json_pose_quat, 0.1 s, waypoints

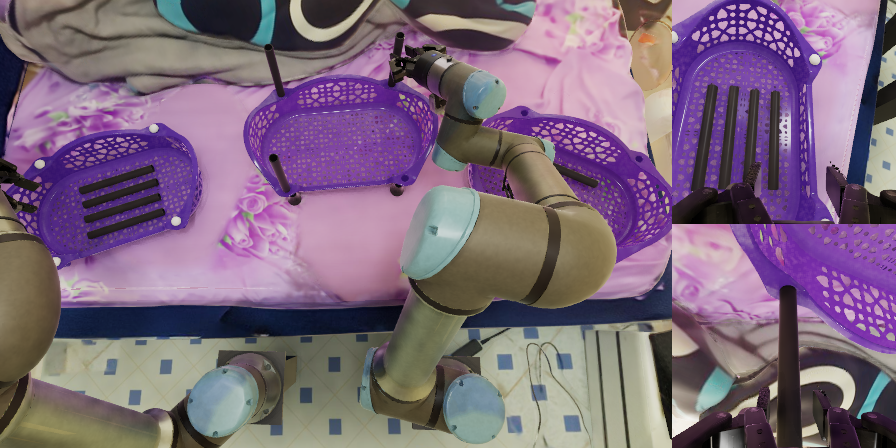R 766 -115 221, 73 42 -55, -50 87 0, 38. L 389 681 239, -5 -45 -89, -92 -33 22, 57. Camera 121 1 1034, 27 3 -96, 2 -100 -3
{"right": {"position": [0.766, -0.115, 0.221], "rotation": [0.460, -0.229, 0.849, 0.121], "gripper": 0.038}, "left": {"position": [0.389, 0.681, 0.239], "rotation": [0.207, 0.810, -0.539, 0.105], "gripper": 0.057}}

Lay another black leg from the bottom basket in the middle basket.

{"right": {"position": [0.781, -0.107, 0.209], "rotation": [0.461, -0.228, 0.848, 0.123], "gripper": 0.000}, "left": {"rotation": [0.212, 0.810, -0.536, 0.104], "gripper": 0.056}}
